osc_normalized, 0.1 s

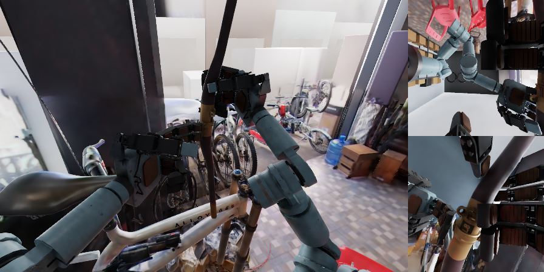R 471 -135 1620, 0 100 -1, -100 0 0, 27, tips -71 -77 104, -76 -116 113, -51 -122 109, -14 -81 61, 5 -92 53. L 337 -76 1519, -50 -86 6, 80 -49 -36, 143, tips -81 48 120, -116 206 91, -91 219 86, -12 82 60, 8 92 52. Base. Head -15 25. Camera 43 -13 1697, 87 -23 -44, -26 -96 -1

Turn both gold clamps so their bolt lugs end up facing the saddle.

[-0.002, 0.000, 0.003, 0.002, -0.001, -0.046, 1.00, 0.000, 0.000, 0.000, 0.000, 0.000, 0.000, 0.000, 0.000, 0.000, 0.000, 0.000, 0.000, 0.000, 0.000, 0.000, 0.000, -0.005, 0.004, -0.014, -0.009, 0.013, -0.97, 0.000, 0.000, 0.000, 0.000, 0.000, 0.000, 0.000, 0.000, 0.000, 0.000, 0.000, 0.000, 0.000, 0.000, 0.000, 0.000, 0.000, 0.000, 0.000, 0.000]
